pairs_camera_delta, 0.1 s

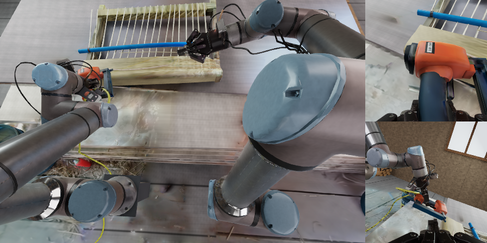R -7 -268 621, -96 23 19, -22 -97 7, 0. L -435 -153 750, -20 -8 98, 92 -36 16, 43. Camera 866, -2 -34 -94

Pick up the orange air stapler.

R: position x=+0 y=+0 z=+0 rotation rx=+0.1 ry=+0.0 rz=+0.0 grip=-1 | L: position x=-2 y=-51 z=+13 rotation rx=+6.4 ry=+1.4 rz=+14.4 grip=-40
